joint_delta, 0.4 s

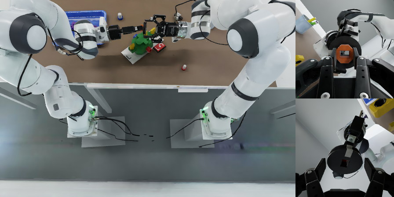R joints 52 8 -30 -144 113 88 -25, 363 25 209, -9 98 16, -61 7 -79, 78. L joints -74 -7 52 -155 -112 98 102, 367 48 205, 10 -98 14, -59 6 80, 32. Camera -281 14 1001, 31 -1 -95, 1 -100 1

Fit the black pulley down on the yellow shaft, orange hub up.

R497499497497495498499501 L500497499498503497502468
